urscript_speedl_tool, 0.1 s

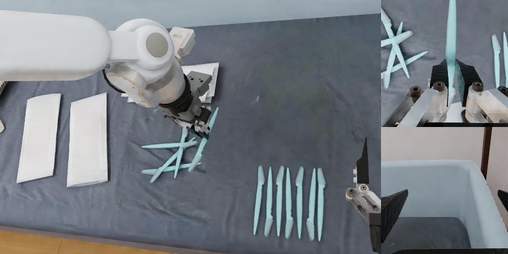R 111 485 208, 14 -3 99, 99 3 -14, 97. L -206 738 379, 4 100 -2, 91 -4 -42, 10. Camera 858, -27 84 46, 95 30 0

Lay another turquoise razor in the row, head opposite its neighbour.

speedl(in_tool([0.000, 0.000, 0.000, 0.00, 0.00, 0.00]), a=5) # right
rq_move(0) # right
speedl(in_tool([-0.083, 0.098, 0.040, -0.06, -0.10, -0.31]), a=5) # left
rq_move(255) # left
